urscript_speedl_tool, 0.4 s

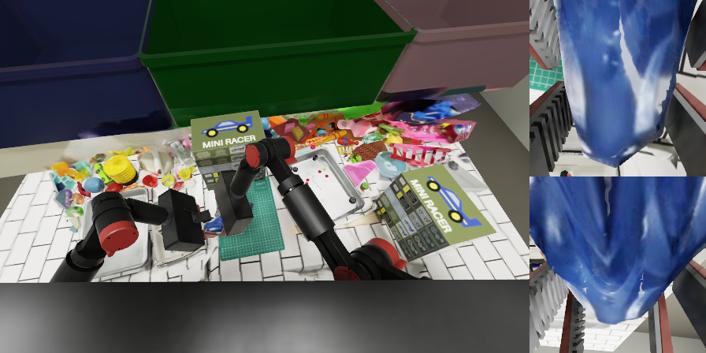R -123 633 238, -36 92 -13, 35 0 -94, 56. L -154 641 229, 45 88 17, 34 1 -94, 43. Base. Head 0 58. Camera 792, 0 85 53, 100 0 0

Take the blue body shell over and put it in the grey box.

speedl(in_tool([0.001, -0.003, 0.000, 0.01, 0.00, 0.00]), a=5) # right
rq_move(1) # right
speedl(in_tool([0.000, 0.000, 0.000, 0.00, 0.00, 0.00]), a=5) # left
rq_move(117) # left
set_base([0.000, 0.000, 0.000])
set_head([0.00, 0.00])
